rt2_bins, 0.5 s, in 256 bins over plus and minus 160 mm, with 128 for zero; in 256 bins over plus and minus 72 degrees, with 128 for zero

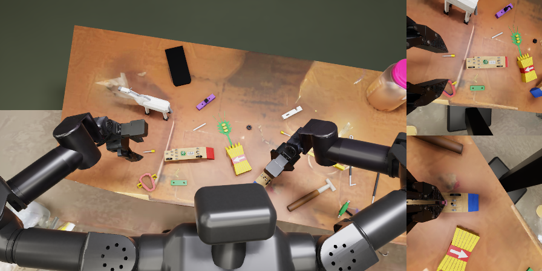R 297 -221 62, -16 16 -97, 71 70 0, 6. L 352 270 180, 2 -34 -94, -100 -3 -1, 54. Camera 13 58 1315, 32 -1 -95, -1 -100 1

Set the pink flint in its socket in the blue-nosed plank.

0 130 126 127 128 128 128 255 128 128 128 128 128 128 120
